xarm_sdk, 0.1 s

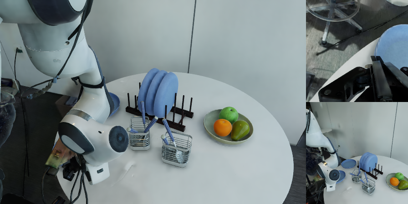R 350 242 41, 0 72 -69, 95 21 22, 4. Camera 10 -251 710, 73 33 -60, 41 -91 0
arm.set_servo_cartesian([350.5, 242.2, 40.9, 162.6, -43.4, 114.8])
arm.set_gripper_position(43)

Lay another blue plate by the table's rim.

arm.set_servo_cartesian([383.9, 251.4, 34.8, 157.4, -45.2, 116.3])
arm.set_gripper_position(0)
